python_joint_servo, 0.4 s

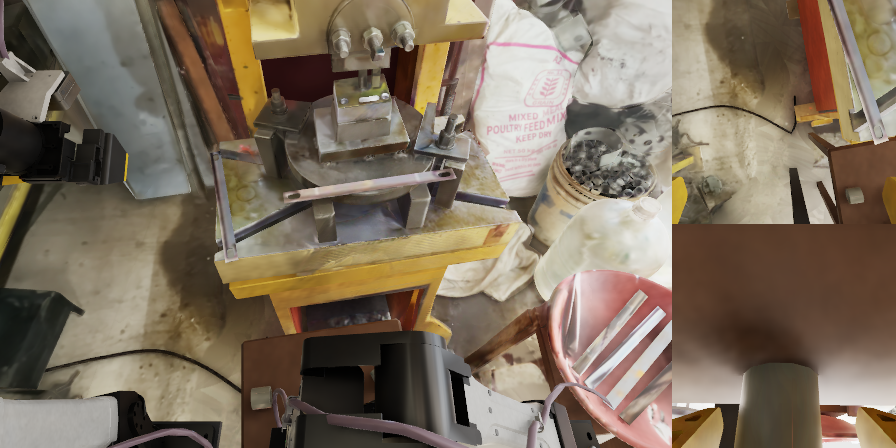R joints 88 133 54 -43 9 -13, 30 -98 579, 12 -53 -84, 97 22 0, 63. L joints 13 78 97 -84 7 13, 278 317 999, 44 -2 -90, -2 -100 2, 94. Camera -59 -19 1347, 58 2 -81, 0 -100 -2
right.servo_j([1.531, 2.327, 0.939, -0.745, 0.154, -0.219])
right.gripper.move(0.063)
left.servo_j([0.225, 1.361, 1.692, -1.459, 0.129, 0.218])
left.gripper.move(0.094)

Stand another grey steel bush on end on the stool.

right.servo_j([1.499, 2.148, 0.964, -0.889, 0.149, -0.236])
right.gripper.move(0.064)
